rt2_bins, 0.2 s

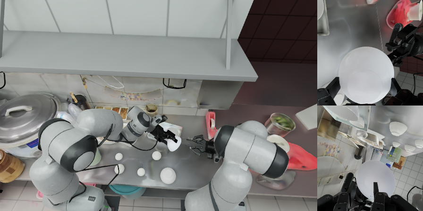R 367 -241 205, 24 96 -13, -92 19 -34, 35. L 359 -139 208, -25 -75 -61, -21 -58 79, 88. Camera -130 -54 1144, 65 1 -76, 4 -100 2

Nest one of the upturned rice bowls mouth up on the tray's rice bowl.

0 119 143 128 141 135 126 155 135 136 129 105 135 142 46
